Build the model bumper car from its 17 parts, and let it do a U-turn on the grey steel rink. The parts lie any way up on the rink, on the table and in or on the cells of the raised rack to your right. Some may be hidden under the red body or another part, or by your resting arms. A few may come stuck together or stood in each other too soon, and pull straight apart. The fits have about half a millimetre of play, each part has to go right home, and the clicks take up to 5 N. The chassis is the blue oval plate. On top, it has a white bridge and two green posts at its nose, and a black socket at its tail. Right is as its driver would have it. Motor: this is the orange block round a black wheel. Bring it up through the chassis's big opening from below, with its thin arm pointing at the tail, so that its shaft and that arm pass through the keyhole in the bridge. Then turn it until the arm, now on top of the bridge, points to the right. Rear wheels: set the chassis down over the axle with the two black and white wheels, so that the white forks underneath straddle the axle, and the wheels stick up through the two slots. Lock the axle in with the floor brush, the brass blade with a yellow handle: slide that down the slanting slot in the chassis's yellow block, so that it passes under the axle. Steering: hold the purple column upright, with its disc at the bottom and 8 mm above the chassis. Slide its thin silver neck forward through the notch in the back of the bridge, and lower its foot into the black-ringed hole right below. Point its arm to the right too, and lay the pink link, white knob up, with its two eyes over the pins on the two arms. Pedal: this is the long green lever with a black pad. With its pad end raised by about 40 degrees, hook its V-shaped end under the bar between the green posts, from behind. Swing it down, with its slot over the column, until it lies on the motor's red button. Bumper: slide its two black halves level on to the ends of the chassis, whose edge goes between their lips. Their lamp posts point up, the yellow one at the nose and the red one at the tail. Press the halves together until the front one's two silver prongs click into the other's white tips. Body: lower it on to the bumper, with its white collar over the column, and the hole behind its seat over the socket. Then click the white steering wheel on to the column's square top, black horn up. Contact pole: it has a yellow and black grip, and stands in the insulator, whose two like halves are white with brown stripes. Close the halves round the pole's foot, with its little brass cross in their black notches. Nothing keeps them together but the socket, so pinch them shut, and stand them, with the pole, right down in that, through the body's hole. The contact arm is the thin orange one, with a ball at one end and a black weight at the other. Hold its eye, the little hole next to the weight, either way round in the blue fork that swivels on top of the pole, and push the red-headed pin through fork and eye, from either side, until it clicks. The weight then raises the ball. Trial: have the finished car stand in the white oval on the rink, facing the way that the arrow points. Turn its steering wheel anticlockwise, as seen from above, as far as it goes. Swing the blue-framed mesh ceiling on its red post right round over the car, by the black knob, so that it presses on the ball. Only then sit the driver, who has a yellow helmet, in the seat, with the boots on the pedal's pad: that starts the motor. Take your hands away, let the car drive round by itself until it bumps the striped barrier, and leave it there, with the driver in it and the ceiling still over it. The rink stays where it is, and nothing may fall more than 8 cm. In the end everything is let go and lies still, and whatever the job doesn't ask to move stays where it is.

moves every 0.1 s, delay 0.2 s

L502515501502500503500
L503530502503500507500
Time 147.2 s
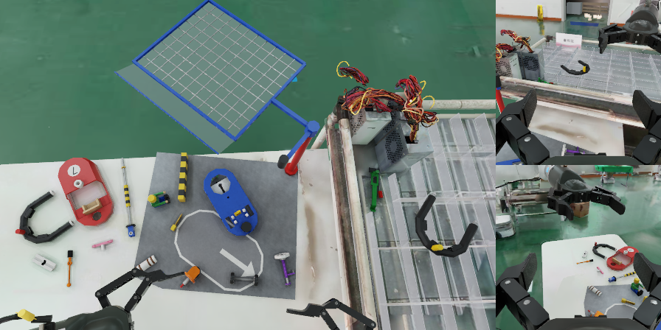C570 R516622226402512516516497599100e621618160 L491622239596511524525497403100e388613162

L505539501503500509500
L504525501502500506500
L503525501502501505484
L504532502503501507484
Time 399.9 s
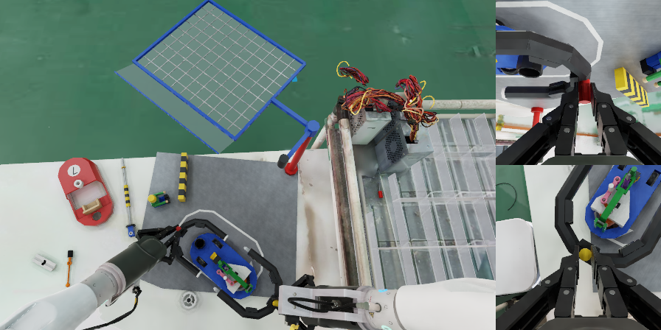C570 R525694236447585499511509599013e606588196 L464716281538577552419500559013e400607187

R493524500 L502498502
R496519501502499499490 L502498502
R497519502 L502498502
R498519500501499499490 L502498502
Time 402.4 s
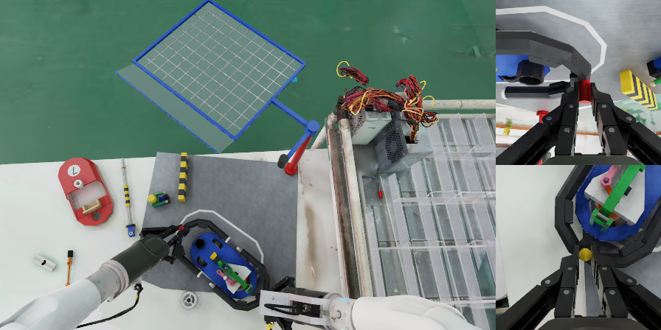C570 R521720235450586507514500599013e604601195 L466720282541576550423499564013e402611187

R500508498500502500490 L504507498500501500490
R500509496 L503508498
R501506497 L502506499499501500490
R499503500 L504503496
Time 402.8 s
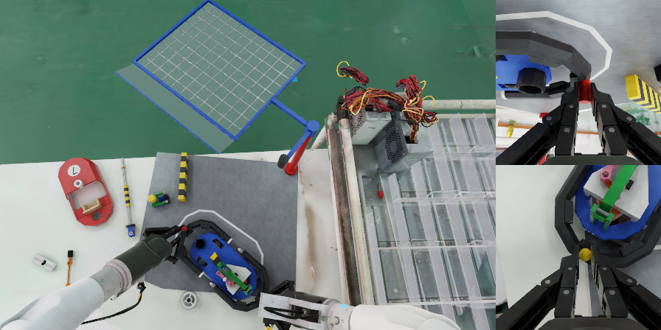C570 R520722234450586509517500599013e605602194 L467722282541576550423499564013e404614187

R497502502 L505502494
R496502503 L505501495
R498502501 L500499499
hold
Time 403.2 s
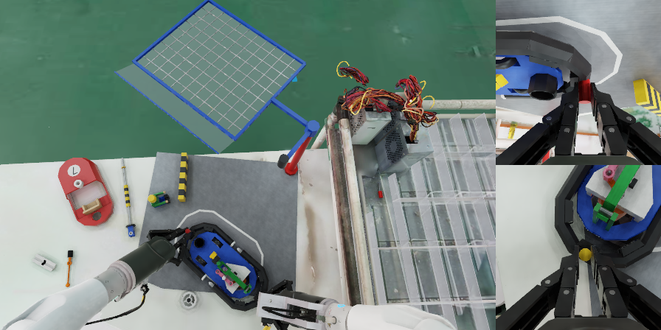C570 R520723235450586509517500599013e604603194 L469724280542576549424501565013e405614187

hold
hold
hold
hold
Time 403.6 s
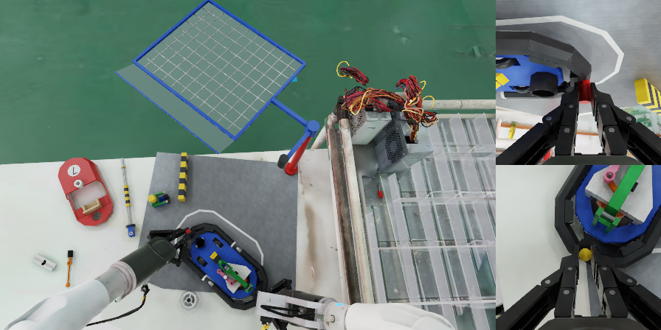C570 R519723235450586509517500599013e604603195 L469723280542576549424500565013e405614187

hold
hold
hold
hold
hold
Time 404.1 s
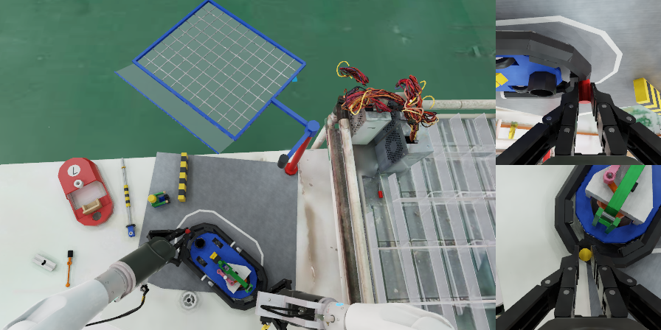C570 R519723235450586508516500599013e604603195 L469723280542576549424500565013e404614187

R498500501 L501500498501500500490
R496500502500501500490 L502500496502499500490
R494500503 L504500495
R495500504 L505500495
R496500505 L505499497
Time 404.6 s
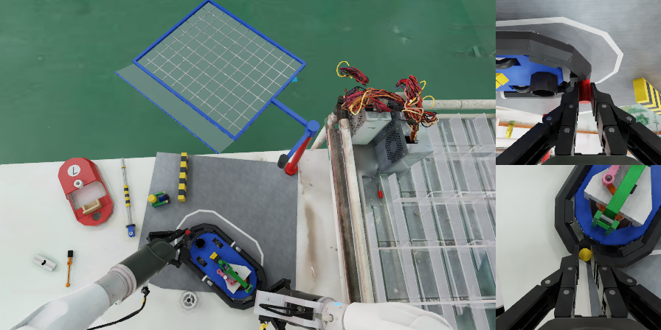C570 R518723235450586508517500598013e603603195 L470724278541576551423499564013e403613187

R496500505 L505499497
R495500504 L506500496
R495499504 L507500495
R495499505 L510501494
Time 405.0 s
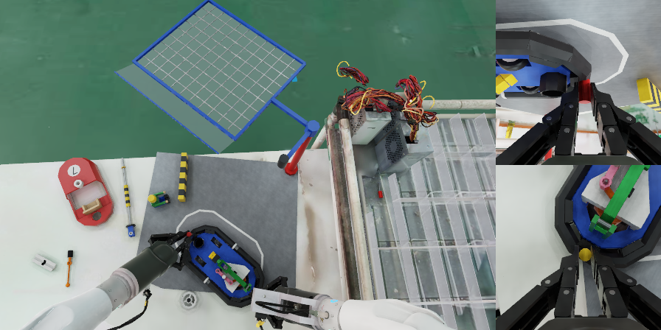C570 R517724237450586509517500599013e601603196 L470723278540576552423498563013e403612187

R494499505 L510501494
R497499502 L508501495
R500499498 L506501496
R501499498 L505502497
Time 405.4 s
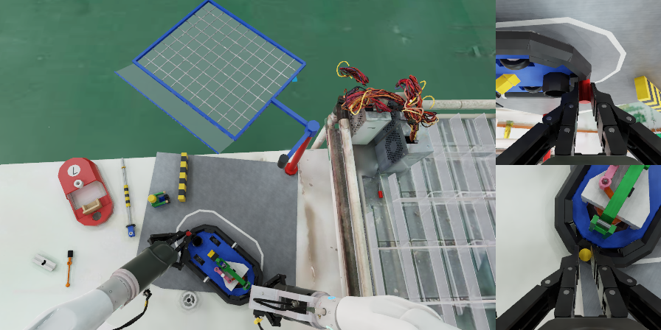C570 R516724238451587508517500599013e600603197 L470723278540575552423497564013e403611187

L504502498
L503501499
L503500500
L503500500
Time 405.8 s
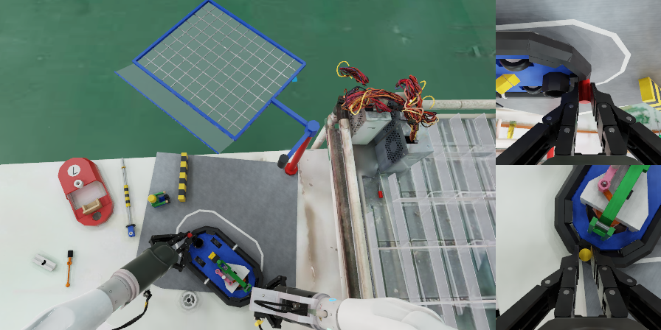C570 R516723237450586508517500599013e601603197 L471723277541576551423498564013e403612187

L503500500
L503500499
L503500499
L502500499
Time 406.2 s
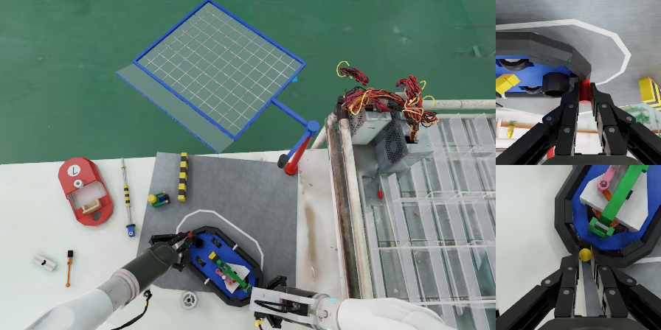C570 R516723237450586509517500598013e601603196 L471723277541576551423498564013e403612187

L502500499
L502500499
L502500499
L502500499
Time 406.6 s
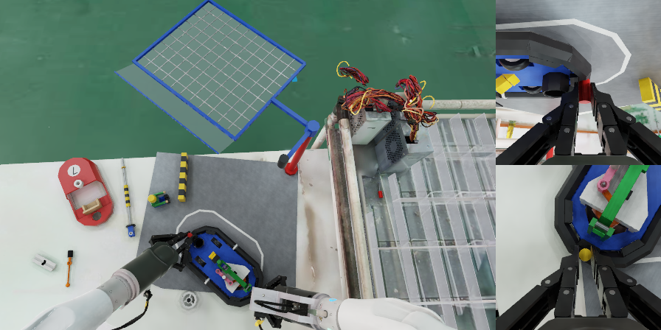C570 R516724237450586509517500598013e601603197 L471723277541576551423498564013e403612187

L502501499
R498500502 L504501498
R496500503 L506500496
R494500504 L508500495
R494499504 L509500493
R495499502 L509501493
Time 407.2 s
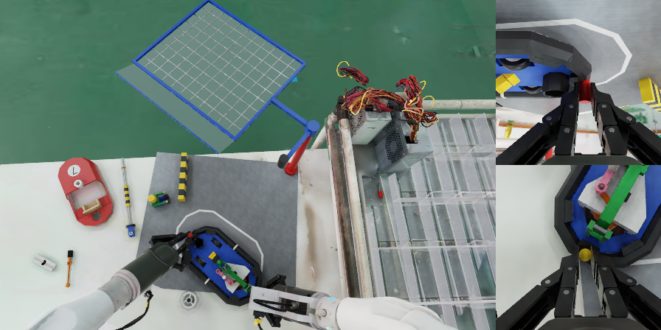C570 R516724238451586509517500599013e600603197 L471723278540576552422498563013e403611187

R497499500 L509502493
R499499498 L507502495
R501499497 L504502497
R502499497 L501502499
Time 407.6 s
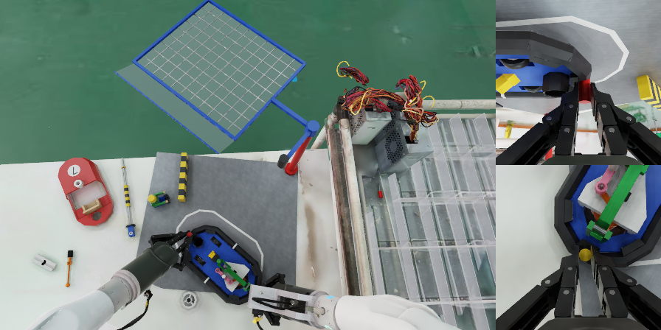C570 R516724238451587508517500599013e600603197 L471723278540575552423497564013e403611187

R502499499 L501501500
hold
hold
hold
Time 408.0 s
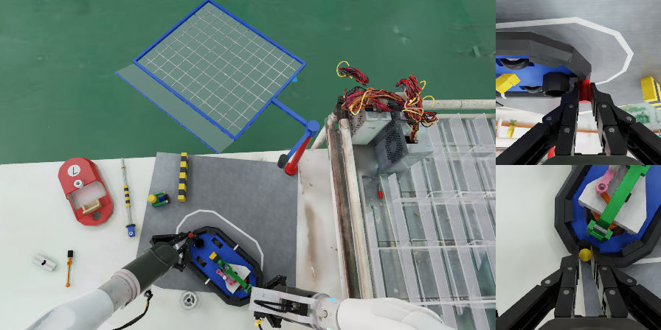C570 R516723237450586509517500599013e601603197 L471723277541576551423499564013e403611187

hold
R500496499 L500497500
R500493499 L500493500
R499492505500499500490 L498491503
R498492510501498500490 L495492507501499501490
R496495519500496500490 L491495513500495500490
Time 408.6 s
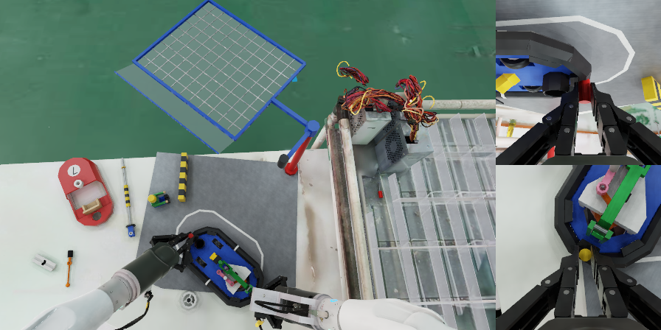C570 R517722237450586508517500599013e600603197 L472722277541576550423499564013e403611188

R496497524500495500490 L490496517501496501490
R494498520499497500490 L491498516501496501490
R495500515499497500490 L493500511501497501490
R496501511499497500490 L494500509501498501490
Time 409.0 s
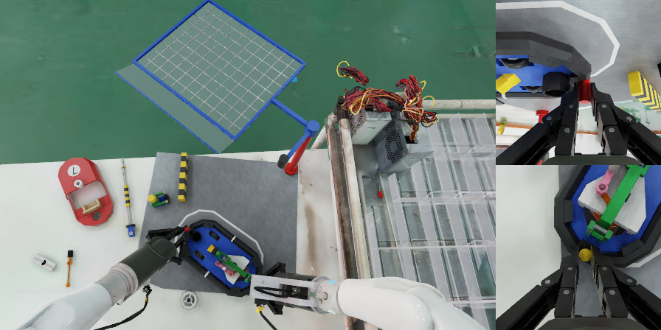C570 R516720246450587506511499599013e593604201 L468720283538576553419499559013e403610189

R495500510 L495500508500498500490
R496500508500498500490 L496500507
R497500506 L497500505500498500490
R498502501 L498502502
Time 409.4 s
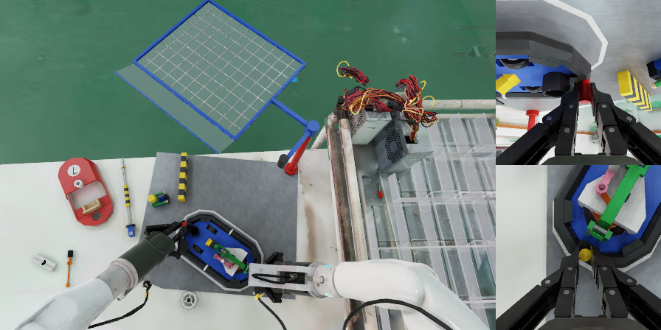C570 R515721251450587504507499600013e586605204 L466721286536576554418499557013e405610190

R498505499 L500504501
R498506499 L500506501
R499506499 L500506501
R499503499 L500503501
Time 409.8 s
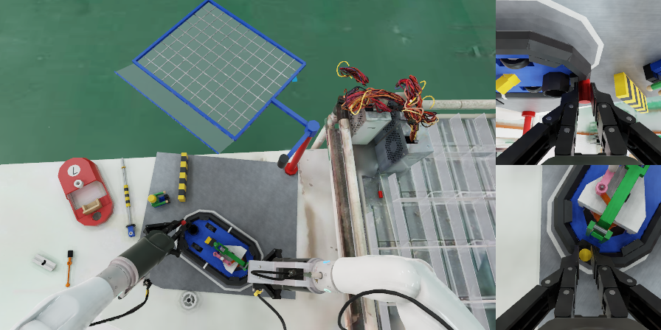C570 R515723251451587504507499600013e583606204 L466723286535576554417499556013e406611191

R498501499
R499501499
R499500499
R499500498
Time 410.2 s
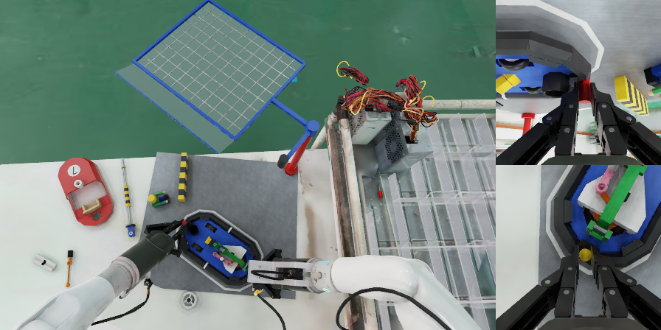C570 R515723252450587504507499600013e582607204 L466723286535576555417499555013e406612191

R499500498
R499501498
R499501498
hold
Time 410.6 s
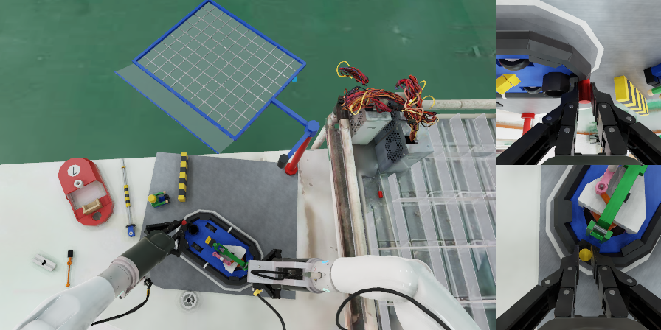C570 R515723252450587504507499600013e582607204 L466723286535576555417499555013e406612190

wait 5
R500500499499500500514 L500500500500500500514
R500500499499500500510 L500500500500500500510
R500500499500500500507 L500500500500500500507
hold
R504501501
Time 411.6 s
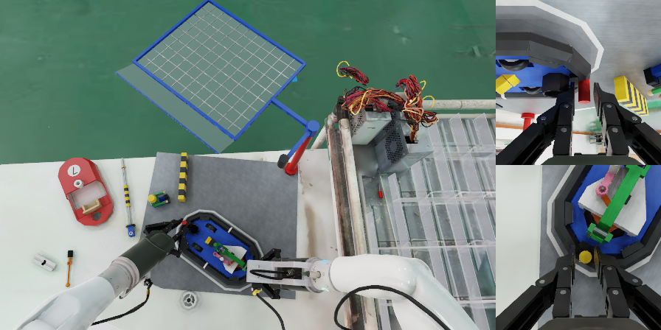C570 R514723251450586503506500600021e581607205 L466723286535576555417499555021e406612190

R505502502
R508496501 L497495496
R512489501 L495489492
R518480502 L489482488
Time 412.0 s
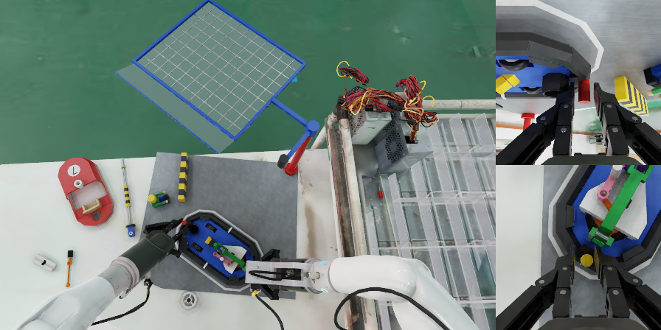C570 R514723250449586503506500600021e583606204 L466723285536576555417499555021e405611190

R521475502 L487478485
R516485502 L473486493498493502500
R510496502 L462495503496486502500
R505501500 L460501506495484502512
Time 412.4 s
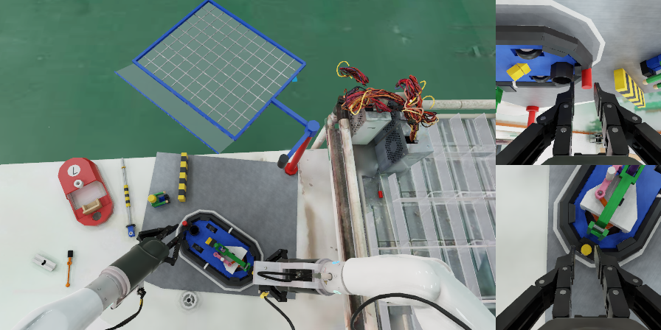C570 R518714251450586504507499600021e588602204 L461716281534577555414501551021e399607186

R505501500 L460502504495483501512
R505502500 L461501505496482501516
R505502500 L460501505496482502510
R505501501 L462501505496482502515
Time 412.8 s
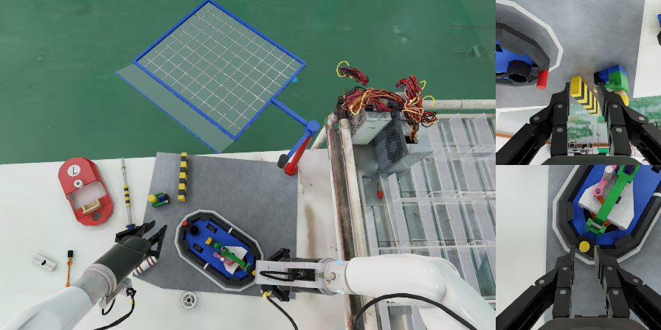C570 R518714251450586504506500600021e589601204 L446716284519581556404503527035e399608185

R505501501 L464500506497482501511
R505501501 L462500507498482501515
R505502501 L461500506499482502510
R505502501 L462499506499482502515
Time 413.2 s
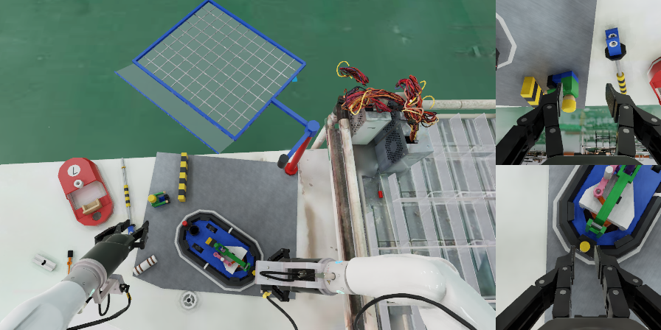C570 R518714251450586504506500600021e589601204 L430717286503584555400503501051e400609186

R504501501 L463500506500481501510
R503501500 L461500506501481501511
R503501500 L464500505501483502507
R502500500 L477501502500489501500
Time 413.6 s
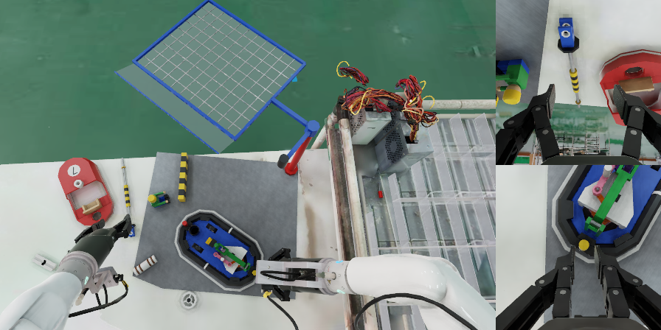C570 R519715251450586504507499600021e589601204 L415717289487583554404502474067e404610189

R502500500 L482500503500491501500
R502500500 L480499504501490501500
R502500501 L481499503501491501500
R502500501 L484499502501492501500
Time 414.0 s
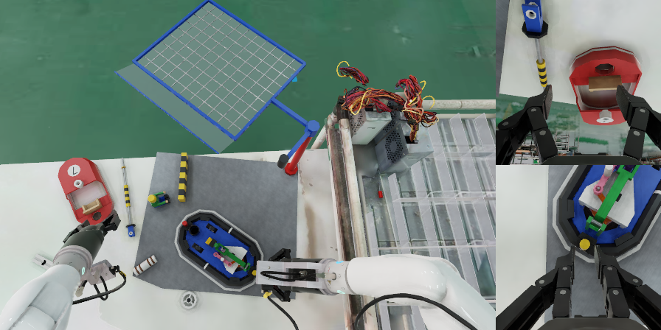C570 R519715251450587504507500600021e589601204 L406717290478583551409501459071e407612191

R502500501 L489499502501495500500
L493501504501498500500
L493503504500498500500
L494505502500498500500
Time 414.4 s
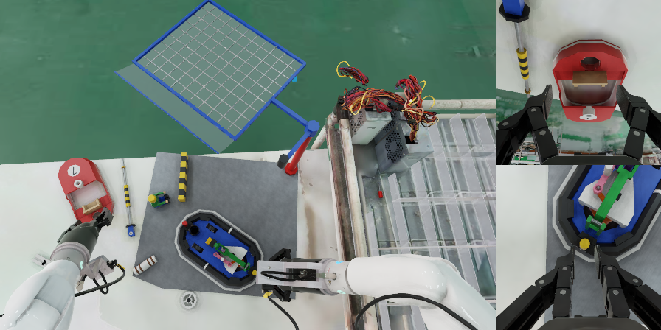C570 R519715251450587504507500600021e589601204 L402717291474582551412501452071e409613192

L496504503500498500500
L495504504500498500500
L495504504501498500500
L498501503
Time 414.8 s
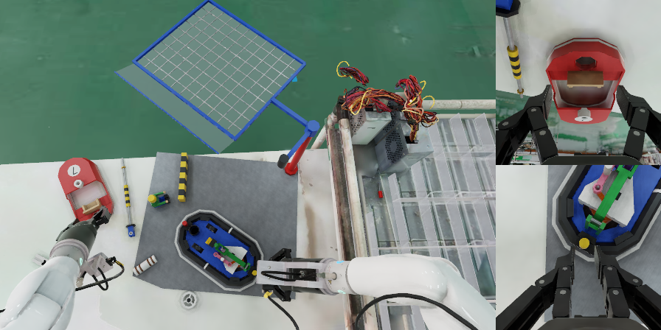C570 R520715251450587504507500600021e589601204 L399720292472582549413500450071e411613193

hold
hold
hold
hold
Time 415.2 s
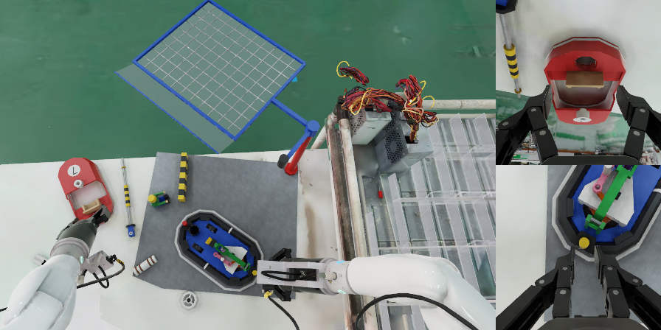C570 R520715251450587504507500600021e589601204 L399720293472582550414501449071e413614194

hold
L495507505499499502490
L490513510498499503490
L495515513499500501493
L498514512
L499510507
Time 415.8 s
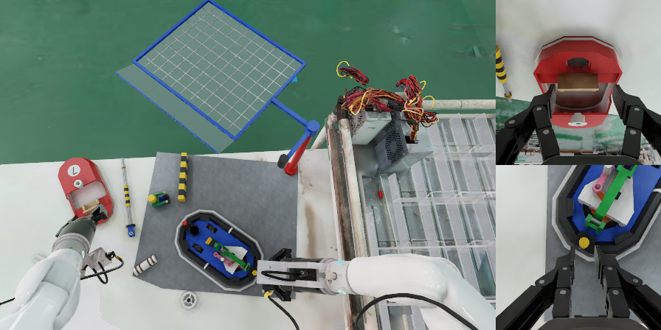C570 R520715251450587504507500600021e589601204 L396724296469582548414498449062e417615197

L501505504
L501503504
L500503503
L502502503500500500460
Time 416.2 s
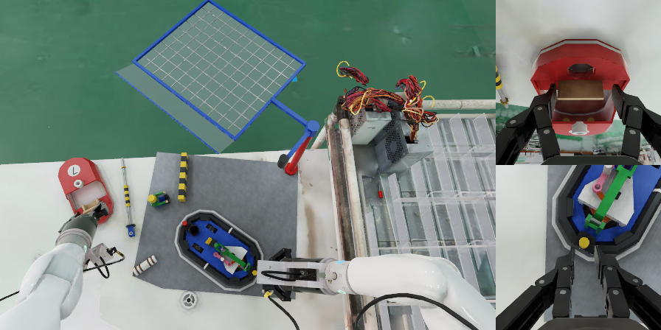C570 R520715251450587504507500600021e589601204 L395727297469582548414498449062e422616199

L502500502500500500460
L502499501500500500460
L501499501500500500460
L501499501500500500460
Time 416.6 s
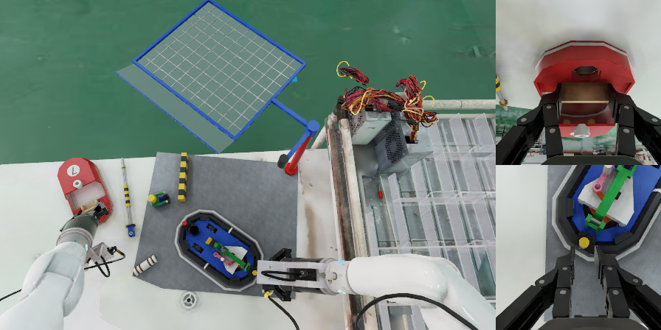C570 R520715251450587504507500600021e589601204 L395728298469582548414498448048e423617199

L501499501500500500460
L501494501
L500489501
L499478502
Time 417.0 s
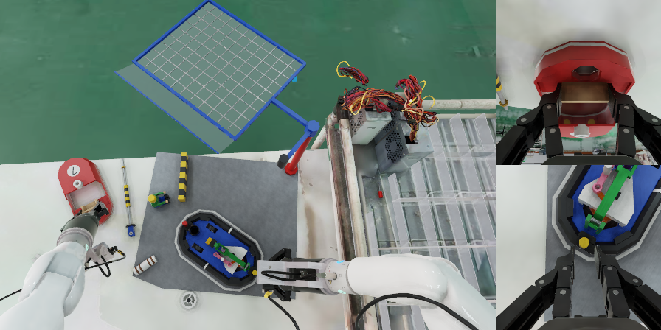C570 R520715251450587504507500600021e589601204 L396728297469582548414498448048e422616199

L497469502501501500490
L497478503
L495492501
L498500499
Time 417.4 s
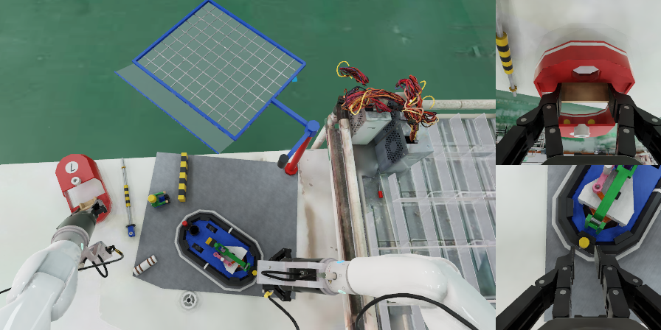C570 R520715251450587504507500600021e589601204 L396719298470582549414499449048e418613198

hold
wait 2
L501487499496506503490
L503475498492513505490
L504473500494512504490
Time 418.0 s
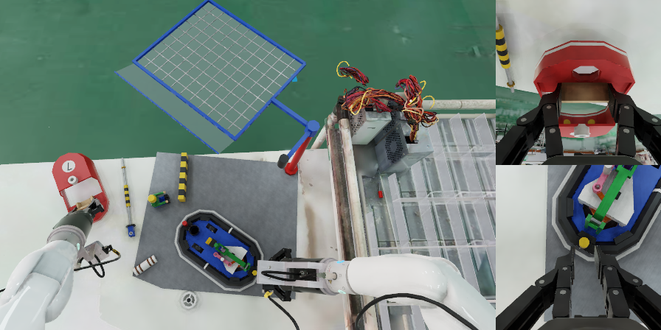C570 R520715251450587504507500600021e589601204 L396718297470583548412496453048e416611199

L504481498496508502490
L504487494495508502490
L504485496495508503490
L508480495494511503490
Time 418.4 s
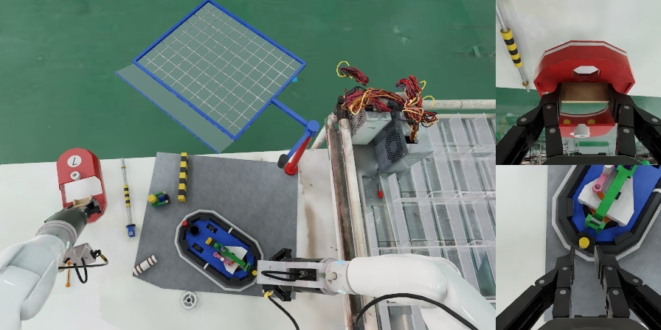C570 R520715251450587504507500600021e589601204 L398710296474585545406488468048e413604200

L513477492493514504490
L514473490493515504490
L517473487492516504490
L519473486492516503490
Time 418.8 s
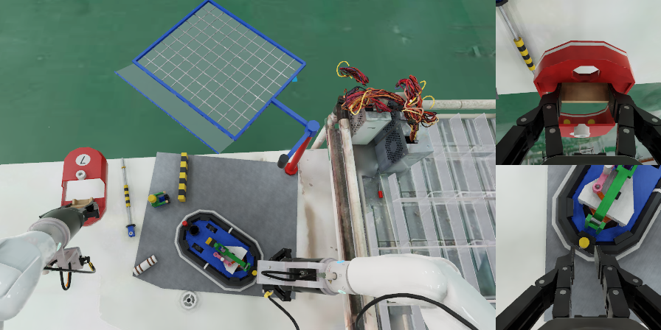C570 R520715251450587504507500600021e589601204 L403701293477588542403480489048e411597201

L521474485492516503490
L513484490496509502490
L514485490496509502490
L517482485494514503490
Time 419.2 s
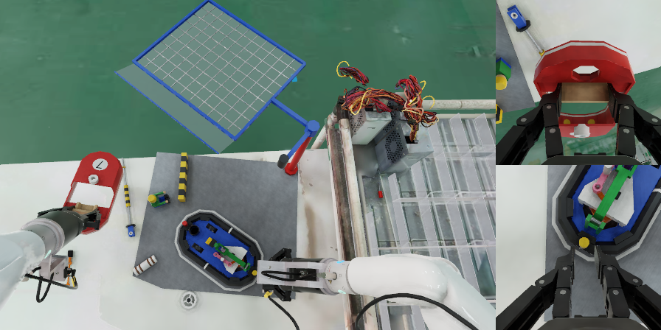C570 R520715251450587504507500600021e589601204 L410691288481591538404476510048e410590202

L515484491496510502490
L516485489496510501490
L521483483494514502490
L519484489496510501490
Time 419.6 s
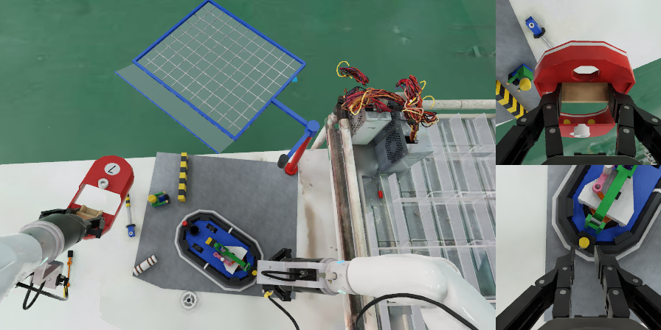C570 R520715251450587504507500600021e589601204 L416686283483593534408473528048e409585202

L517485489496510502490
L523484483494515502490
L521487489496511501490e502480502
L520487488497511501490e502478501
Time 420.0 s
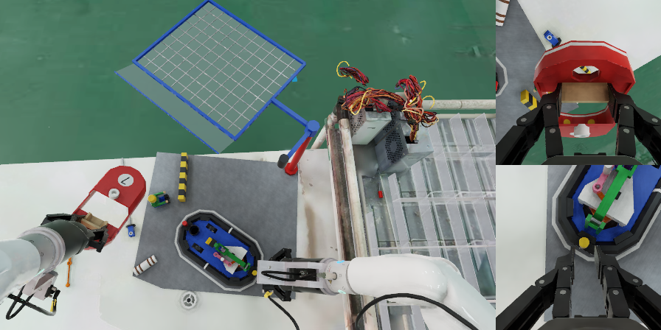C570 R520715251450587504507500600021e589601204 L424679277487595530416474547048e410579203

L524485484496515502490
L519488488497511500490
L518490487496511501490
L524488482495515501490e507478502
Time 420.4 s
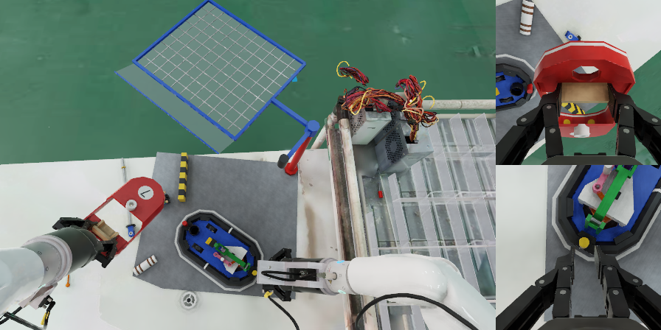C570 R520715251450587504507500600021e589601204 L432674272490596527425475561048e411572204

L521490489497511500490e506478501
L519491489497512500490
L523491484495516501490
R494486498501499506505 L527491483495516500490
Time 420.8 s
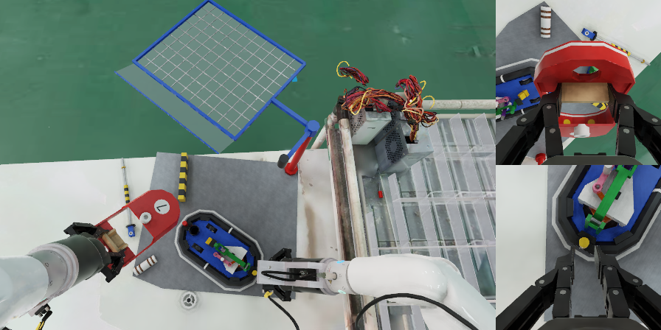C570 R520715251450587504507500600021e590601203 L439670266493597523437478575048e413566204

R489472496502498511505 L523493487497514500490e507483500
R487468496502499512500 L517494488497512500490e506481499
R485468494502498512510 L518495489497512500490
R483467493502498512509 L517497490497512500490
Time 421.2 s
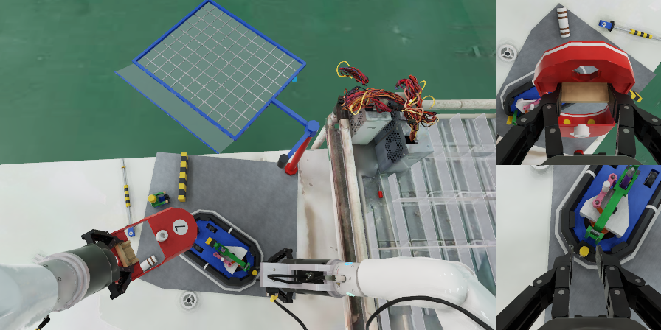C570 R517706250441581505504497600025e595601201 L448668259497598519455482588048e416562205

R483467493501499512506 L516498489497513500490
R481468493502499512510 L516499490498512499490e504491499
R480468492502499512509 L515500491498512499490e504490499
R480468493503499512506 L514501491497512499490
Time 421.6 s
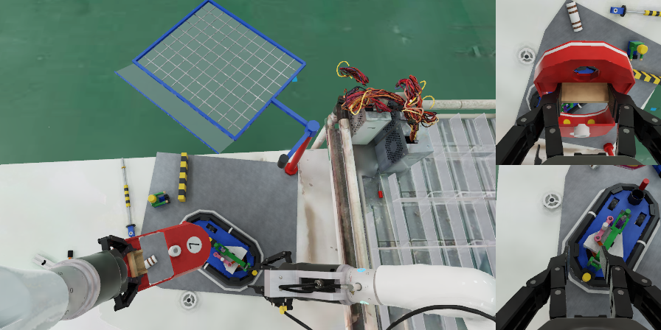C570 R510693248428570506502494600036e601602197 L454667255500599515472486595048e418559205

R479469493503498513506 L514503491497513499490
R479472493503498514505 L513505491497513499490
R482476493502499512500 L511506492498512499490
R484482494502500512500 L510508494498512498490e502499501
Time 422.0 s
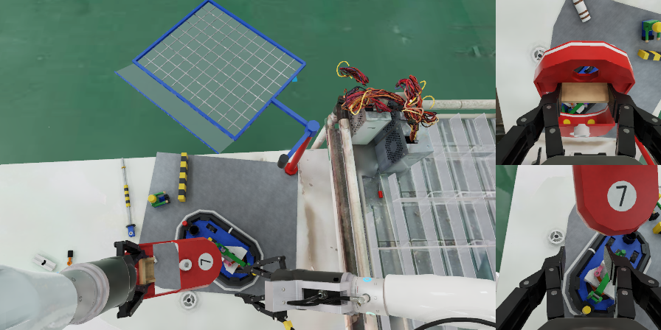C570 R501681245417555507500488599045e604606193 L459668252503599511491489599048e419558205

R485485495503499513500 L509510494498513498490e503499501
R487490494502499511500 L506509496498510499490
R489492496500500507500 L506505498499506499490
R490496498500500504500 L504506498499505499490
